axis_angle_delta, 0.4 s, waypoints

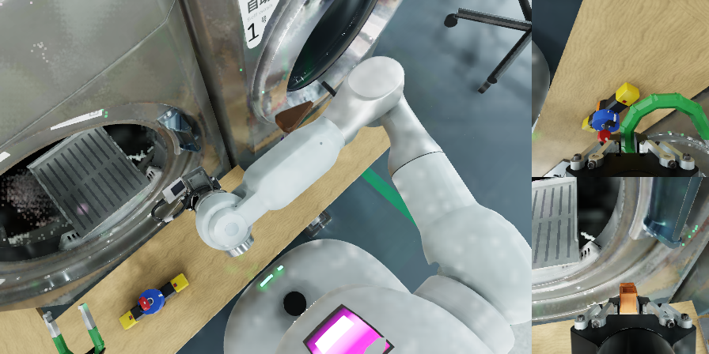R 493 3 413, 56 0 -83, -10 -99 -6, 24. L 334 406 379, 37 -60 -71, 84 55 -2, 18. Camera 203 13 1180, 23 -20 -95, -66 -75 0

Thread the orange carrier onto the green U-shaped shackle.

right position: 0.6 -0.5 -0.1; rotation: -0.60 0.12 -0.79 4.4; gripper: 0.8
left position: -0.2 -6.6 1.5; rotation: 0.66 0.31 -0.69 5.9; gripper: 0.2
